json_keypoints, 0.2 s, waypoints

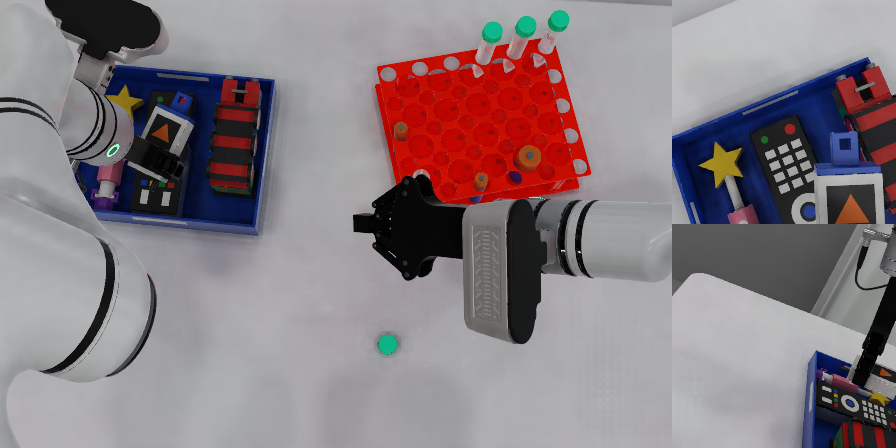R 382 5 183, 24 76 -61, 92 1 38, 0. L 469 216 116, 19 -10 -98, -45 -89 0, 38. Camera 172 31 932, 27 0 -96, 0 -100 0
{"right": {"points": [352.9, -86.2, 255.5, 372.6, 4.7, 179.0, 391.1, 4.9, 186.6]}, "left": {"points": [446.1, 227.6, 232.8, 456.0, 190.1, 115.6, 482.1, 241.6, 115.5]}}

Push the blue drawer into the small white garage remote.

{"right": {"points": [353.0, -86.4, 255.6, 372.7, 4.5, 179.2, 391.2, 4.7, 186.8]}, "left": {"points": [450.6, 228.1, 223.0, 465.7, 211.9, 104.7, 473.0, 230.5, 104.7]}}
